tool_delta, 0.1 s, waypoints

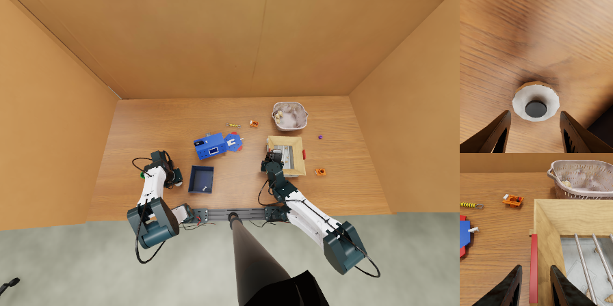R 211 776 276, 6 44 89, 100 -3 -5, 27. L -289 853 154, 1 100 -1, 92 -1 40, 43. Camera 896, 0 94 35, 100 0 0

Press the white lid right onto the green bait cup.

R503499500500502501501 L499500508500500502501
